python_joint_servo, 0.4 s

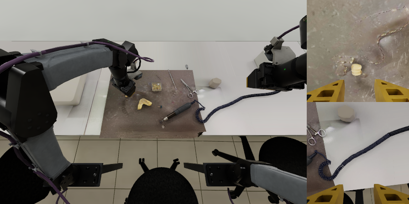R joints -6 78 80 -75 0 1, 277 -342 215, 29 -3 -96, -12 -99 0, 29. L joints -28 120 92 -62 0 9, 349 128 43, -1 0 -100, -60 -80 1, 29. Camera 55 0 555, 42 0 -91, 0 -100 0
right.servo_j([-0.111, 1.367, 1.397, -1.304, 0.004, 0.011])
right.gripper.move(0.029)
left.servo_j([-0.481, 2.097, 1.605, -1.086, 0.001, 0.158])
left.gripper.move(0.029)

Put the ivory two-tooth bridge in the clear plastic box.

right.gripper.move(0.030)
left.servo_j([-0.476, 2.102, 1.592, -1.076, 0.004, 0.161])
